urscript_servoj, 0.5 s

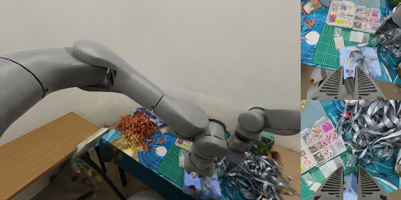R joints 52 -79 -156 -123 171 13 -53, 244 -336 71, 7 2 -100, -86 -50 -7, 42. L joints -28 -2 116 -113 -164 -10 63, 183 -170 124, 24 -13 -96, -36 -93 4, 34. Base. Camera -118 25 675, 86 0 -51, 0 -100 0
servoj([0.9052, -1.3859, -2.7309, -2.1422, 2.9912, 0.2226, -0.9218]) # right
rq_move(165) # right
servoj([-0.4825, -0.0286, 2.0192, -1.9771, -2.8636, -0.1692, 1.0912]) # left
rq_move(182) # left
set_base([0.000, 0.000, 0.0000])

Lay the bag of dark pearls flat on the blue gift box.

servoj([0.8802, -1.3711, -2.7200, -2.1473, 3.0085, 0.2611, -0.9075]) # right
rq_move(163) # right
servoj([-0.5047, -0.0972, 2.0262, -1.8957, -2.9757, -0.1352, 1.0762]) # left
rq_move(190) # left
set_base([0.000, 0.000, 0.0002])
